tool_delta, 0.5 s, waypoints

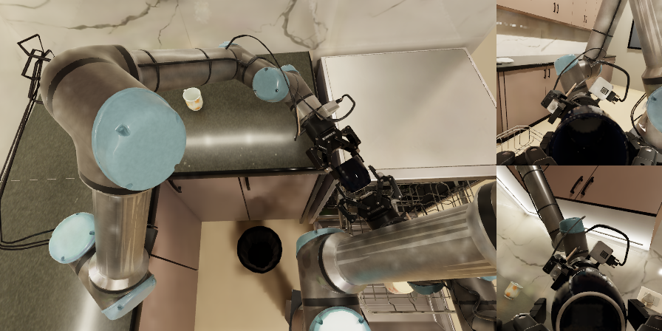R 224 632 278, -51 -29 81, 81 -48 33, 88. L 217 627 289, 51 27 -82, -83 -9 -55, 76. Camera 1662, -6 89 44, 100 7 0

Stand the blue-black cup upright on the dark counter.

R500499487500500500500 L500500485500500500460
